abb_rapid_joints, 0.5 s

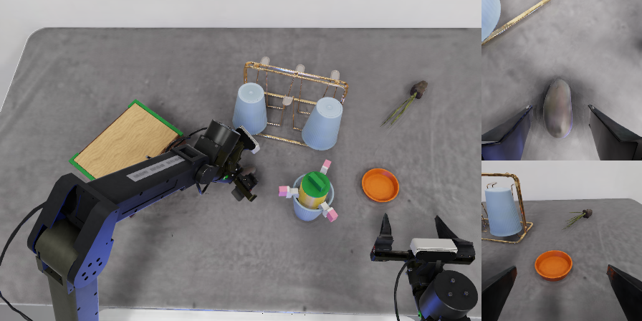R joints 3 2 0 -11 5 2, 240 -311 120, 96 -3 -27, -4 -100 -2, 94. L joints -34 114 74 -19 8 16, 379 20 26, 30 -39 -87, -78 -62 1, 58. Camera 1 -6 864, 44 3 -90, 2 -100 -3
T_ROB_R: MoveAbsJ [2.9,1.5,0.0,-10.6,4.8,2.2], vmax, fine, tool0;
T_ROB_R: g_MoveTo 94.0;
T_ROB_L: MoveAbsJ [-33.8,114.4,73.6,-19.3,8.2,16.0], vmax, fine, tool0;
T_ROB_L: g_MoveTo 57.5;

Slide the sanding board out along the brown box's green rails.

T_ROB_L: MoveAbsJ [-34.2,115.6,73.9,-17.7,7.4,15.2], vmax, fine, tool0;
T_ROB_L: g_MoveTo 56.2;
